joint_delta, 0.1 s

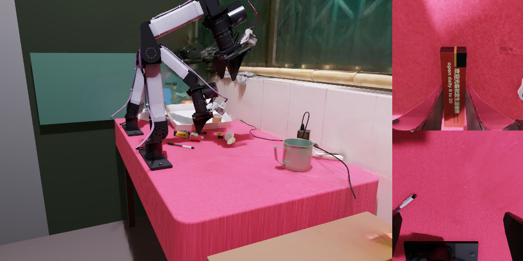R joints -11 86 111 -88 -5 -10, 273 -275 300, 45 0 -89, -1 -100 0, 87. L joints -33 106 67 -36 -2 -10, 293 40 16, 24 -11 -97, -40 -92 1, 17. Camera -227 -1187 357, 37 90 -25, 93 -38 0

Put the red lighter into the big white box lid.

L501506500500496506483
